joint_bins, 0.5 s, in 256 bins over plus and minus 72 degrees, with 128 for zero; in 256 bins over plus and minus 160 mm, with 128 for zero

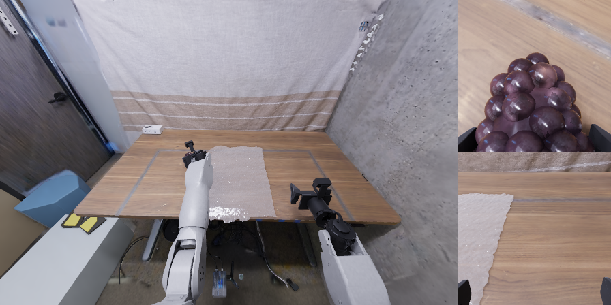R joints 16 -6 -2 131 -8 -37 -3, 521 -244 151, 98 1 -22, 0 -100 -1, 89. L joints 31 -5 3 -69 20 39 -45, 813 285 34, 64 46 -62, 58 -81 0, 74. Torso joints -275. Base. Camera 155 61 639, 77 0 -64, 0 -100 0

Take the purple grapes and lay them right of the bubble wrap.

128 128 128 128 128 128 128 252 128 129 127 128 129 128 128 96 128 128 128 128
